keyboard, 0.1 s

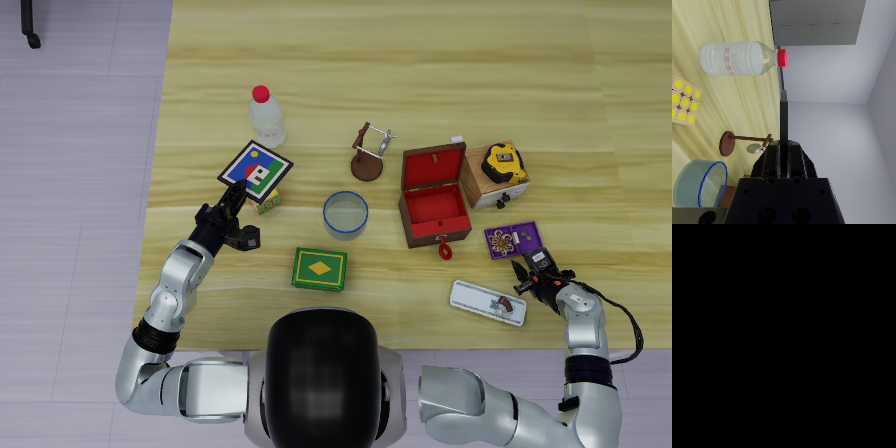R 346 906 269, -25 66 71, -87 18 -47, 20. L -139 783 356, 41 17 89, 8 -98 15, 6. Camera 975, 1 94 35, 100 -2 0

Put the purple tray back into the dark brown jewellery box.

R> d4 f1 w9 e3 j1 x1 L> x6
